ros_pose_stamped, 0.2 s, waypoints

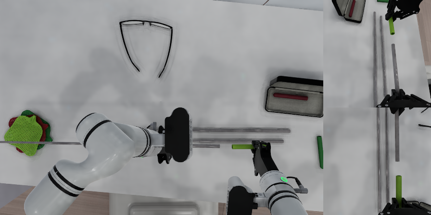R 317 -224 108, 34 -1 -94, 94 -1 34, 12. L 319 -14 105, -20 -35 -92, -98 1 21, 9. Camera 454 -5 860, -5 2 -100, 1 -100 -2
right_pose: {position: {x: 0.3169, y: -0.2245, z: 0.1084}, orientation: {x: 0.699, y: 0.693, z: 0.122, w: 0.126}}
right_gripper: {position: 0.0115}
left_pose: {position: {x: 0.3186, y: -0.0142, z: 0.1053}, orientation: {x: 0.702, y: -0.683, z: 0.049, w: 0.199}}
left_gripper: {position: 0.0089}

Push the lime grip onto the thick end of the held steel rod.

right_pose: {position: {x: 0.3172, y: -0.2152, z: 0.1084}, orientation: {x: 0.697, y: 0.695, z: 0.123, w: 0.125}}
right_gripper: {position: 0.0000}
left_pose: {position: {x: 0.3184, y: -0.0142, z: 0.1052}, orientation: {x: 0.702, y: -0.682, z: 0.049, w: 0.199}}
left_gripper: {position: 0.0000}
